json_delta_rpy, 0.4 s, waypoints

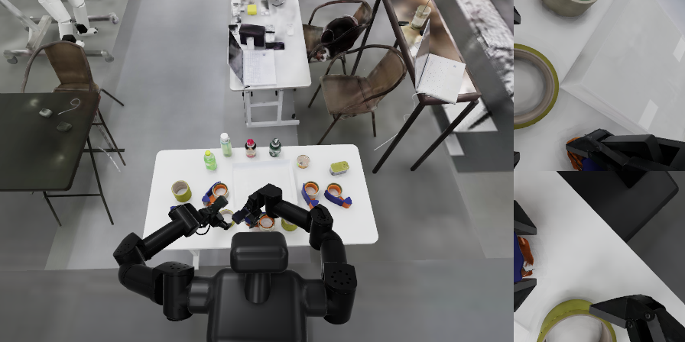R 396 69 56, -24 23 -94, 68 73 0, 44. L 424 183 64, 37 -45 -82, -78 -63 0, 107. Camera -100 -17 1474, 49 3 -87, 3 -100 -2

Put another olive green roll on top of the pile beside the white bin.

{"right": {"position": {"x": -2.1, "y": 0.3, "z": -15.1}, "rotation": {"roll": -0.1, "pitch": 0.2, "yaw": 0.0}, "grip": 0.00}, "left": {"position": {"x": 0.3, "y": -0.1, "z": 0.3}, "rotation": {"roll": 0.1, "pitch": 0.0, "yaw": 0.0}}}
